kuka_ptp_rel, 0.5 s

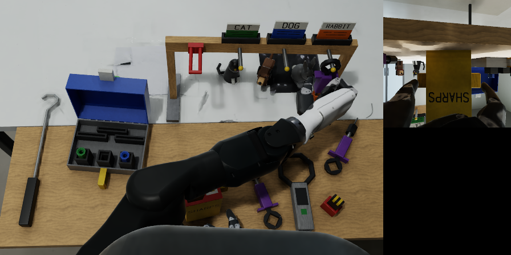R joints -31 -36 77 -27 -130 1 6, 308 8 51, 90 27 -34, -28 96 0, 87, tips 5 84 162, 3 186 171, 0 109 113, -18 110 112, -34 114 112. L joints -73 -9 -72 48 115 3 -7, 585 -211 160, 94 2 -33, 2 -100 -1, 39, tips 15 88 167, 17 149 174, 13 100 115, 31 105 113, 47 106 109. Camera 103 25 872, 45 3 -89, 7 -100 0

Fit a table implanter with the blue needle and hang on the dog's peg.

R: GRIP(91.9)
L: PTP_REL {A1 2.27, A2 3.97, A3 -1.43, A4 -16.84, A5 0.38, A6 -4.57, A7 -11.58}
L: GRIP(45.9)
L: SET_thumb({thumb_x 0.0, thumb_y -0.9, thumb_z 0.1})
